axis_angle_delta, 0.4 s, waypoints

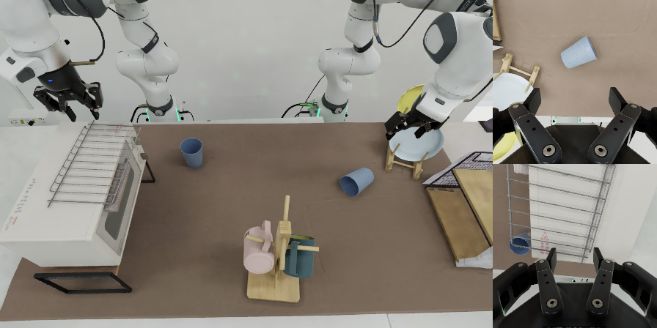R 508 -446 419, -7 -2 -100, 12 -99 2, 54. L 510 425 320, -14 -4 -99, 7 -100 3, 88. Camera 1051 -58 916, -61 3 -80, 4 100 1

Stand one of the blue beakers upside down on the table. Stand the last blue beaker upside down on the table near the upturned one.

right position: -7.1 8.5 -0.2; rotation: -0.11 -0.21 0.97 10.6; gripper: 4.0
left position: -2.2 0.0 -6.6; rotation: -0.14 -0.37 -0.92 19.6
